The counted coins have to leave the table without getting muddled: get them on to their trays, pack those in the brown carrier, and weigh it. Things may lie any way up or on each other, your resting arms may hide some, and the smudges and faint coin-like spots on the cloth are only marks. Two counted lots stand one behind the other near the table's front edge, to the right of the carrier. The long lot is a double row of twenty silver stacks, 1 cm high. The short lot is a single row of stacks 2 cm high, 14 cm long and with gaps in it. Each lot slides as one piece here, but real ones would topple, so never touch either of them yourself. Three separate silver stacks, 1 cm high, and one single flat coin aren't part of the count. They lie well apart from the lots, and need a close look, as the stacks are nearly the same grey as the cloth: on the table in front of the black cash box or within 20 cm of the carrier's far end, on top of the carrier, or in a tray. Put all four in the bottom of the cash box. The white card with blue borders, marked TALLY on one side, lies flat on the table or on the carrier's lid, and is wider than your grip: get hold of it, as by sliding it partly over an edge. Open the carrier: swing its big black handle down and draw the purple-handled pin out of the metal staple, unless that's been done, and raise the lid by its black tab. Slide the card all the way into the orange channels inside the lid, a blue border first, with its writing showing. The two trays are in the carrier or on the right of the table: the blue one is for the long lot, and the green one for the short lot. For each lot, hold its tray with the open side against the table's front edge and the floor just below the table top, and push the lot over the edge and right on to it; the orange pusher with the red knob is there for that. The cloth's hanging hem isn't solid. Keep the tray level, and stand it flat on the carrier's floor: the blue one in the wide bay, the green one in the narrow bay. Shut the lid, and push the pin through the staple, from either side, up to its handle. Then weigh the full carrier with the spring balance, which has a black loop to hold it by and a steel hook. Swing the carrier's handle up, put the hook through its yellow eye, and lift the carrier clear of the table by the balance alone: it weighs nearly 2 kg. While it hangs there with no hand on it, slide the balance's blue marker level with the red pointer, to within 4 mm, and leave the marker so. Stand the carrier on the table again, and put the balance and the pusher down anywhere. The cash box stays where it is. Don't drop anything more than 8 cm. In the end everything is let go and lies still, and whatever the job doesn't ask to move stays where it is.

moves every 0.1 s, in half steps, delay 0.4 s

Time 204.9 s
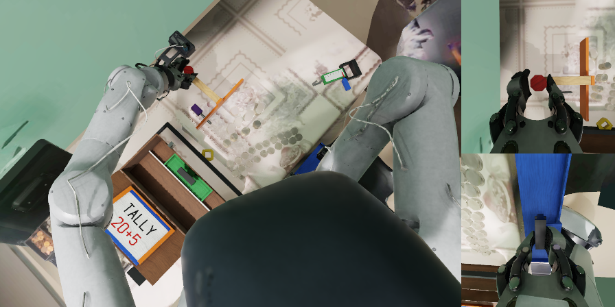C581 R557754267511598518576503435019e575630300 L469732351545574550574500433030e432647251

L518496492
L515500488
L514504484
L518508479
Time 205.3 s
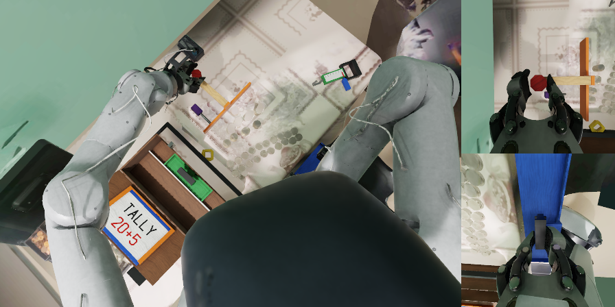C581 R557754267511598518576503435019e575630300 L475733348545574550574500433030e430646250

L519508477
L516508478
L513508481
L513506483
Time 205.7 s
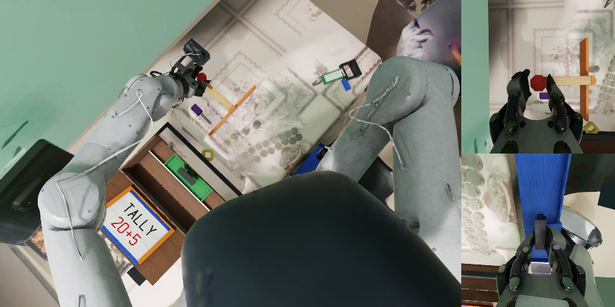C581 R557754267511598518576503435019e575630300 L478733345545574550574500433030e428646249

L511508483e489512490
L508508484e489512490
L506508485
L505508487
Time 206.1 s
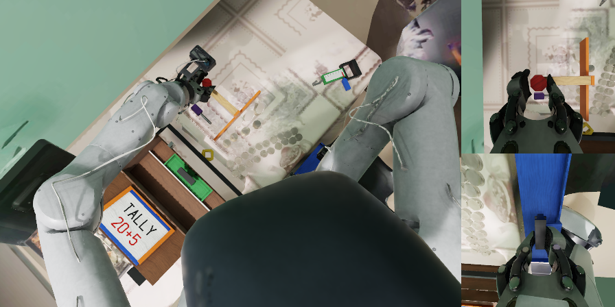C581 R557754267511598518576503435019e575630300 L482734342545574550574500433030e427646248

L502508488
L502508488
L502506490
L503506491
